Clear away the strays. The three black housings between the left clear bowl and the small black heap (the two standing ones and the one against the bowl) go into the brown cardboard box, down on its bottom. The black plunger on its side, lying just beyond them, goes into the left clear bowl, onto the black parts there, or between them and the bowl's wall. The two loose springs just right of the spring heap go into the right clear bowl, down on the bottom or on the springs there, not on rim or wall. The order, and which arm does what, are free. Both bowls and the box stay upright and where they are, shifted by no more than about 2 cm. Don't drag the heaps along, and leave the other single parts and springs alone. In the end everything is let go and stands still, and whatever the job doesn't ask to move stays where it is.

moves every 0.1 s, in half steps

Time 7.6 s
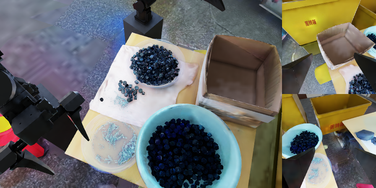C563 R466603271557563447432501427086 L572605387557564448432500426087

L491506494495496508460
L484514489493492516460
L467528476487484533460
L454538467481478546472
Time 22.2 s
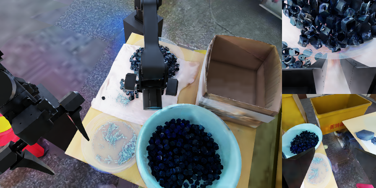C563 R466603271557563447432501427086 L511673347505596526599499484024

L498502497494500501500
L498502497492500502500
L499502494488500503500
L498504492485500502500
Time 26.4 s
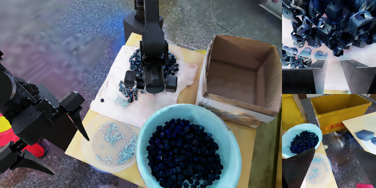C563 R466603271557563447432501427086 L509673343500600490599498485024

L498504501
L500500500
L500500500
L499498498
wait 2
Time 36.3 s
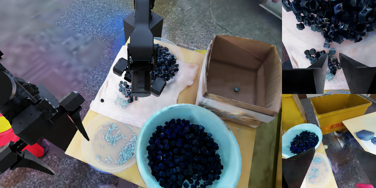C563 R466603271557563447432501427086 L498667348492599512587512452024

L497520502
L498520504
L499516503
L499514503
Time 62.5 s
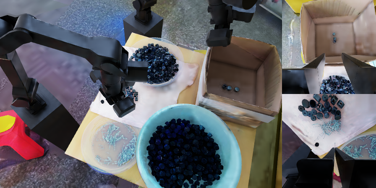C563 R476659327491599492558498419000 L569623364540590482466496406034

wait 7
R498500485502504499500
R496500467503508498500
R495498433505516497500
R493496406506522494500
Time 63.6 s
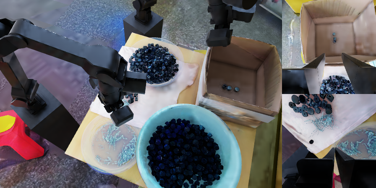C563 R475658318492600495551500414000 L569623364540590482466496406034

R489498385505528492500
R487498374504530491500
R491512396504524491500
R493526418503516493500
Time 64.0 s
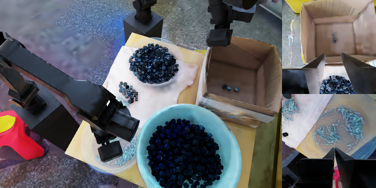C563 R473659296498600499535500406000 L569623364540590482466496406034

R497550453501508495500
R496566470
R498558489
R500538496
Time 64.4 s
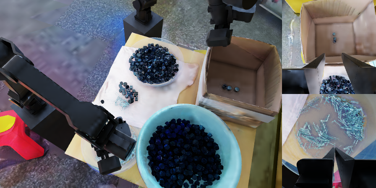C563 R472670290500600499532499405000 L569623364540590482466496406034

R500518500500500500514
R500510500500500500513
R500504500500500500511
hold
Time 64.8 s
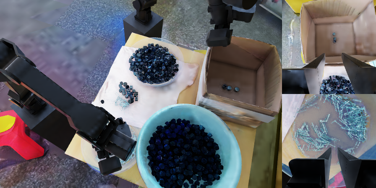C563 R472672291500600499532499405012 L569623364540590482466496406034

hold
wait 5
R497486502
R494472501
R489444502
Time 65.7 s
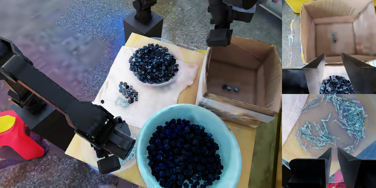C563 R471668291500600499532499405012 L569623364540590482466496406034

R483422506500502500500
R481410507
R480412505500504500500
R485434502
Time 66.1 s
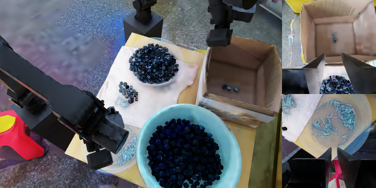C563 R468652292500600500531500405012 L569623364540590482466496406034

R488454503
R494480501
R498492501
hold
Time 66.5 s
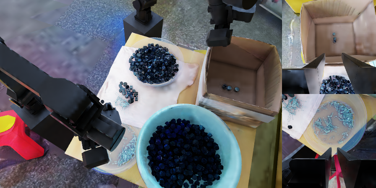C563 R467647292500600500530500405012 L569623364540590482466496406034

hold
hold
hold
hold
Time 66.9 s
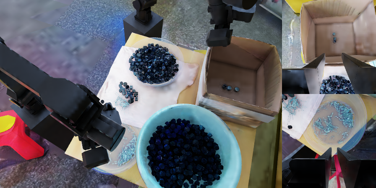C563 R467647292500600499530500405012 L569623364540590482466496406034

hold
hold
hold
hold
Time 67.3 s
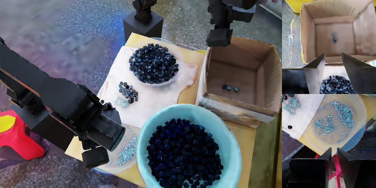C563 R467647292500600499530500405012 L569623364540590482466496406034

hold
hold
hold
hold
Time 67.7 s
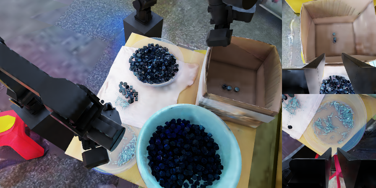C563 R467647292500600499530500405012 L569623364540590482466496406034

done
